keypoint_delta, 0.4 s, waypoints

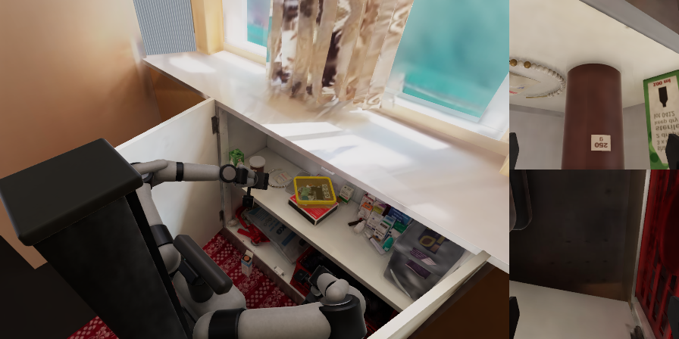R 240 1043 431, 3 100 3, 71 -4 70, 89. L 3 837 857, 11 74 66, -99 1 16, 87. Camera 934, 1 67 74, 100 -1 0

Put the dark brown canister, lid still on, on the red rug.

L512518568495499501504500500
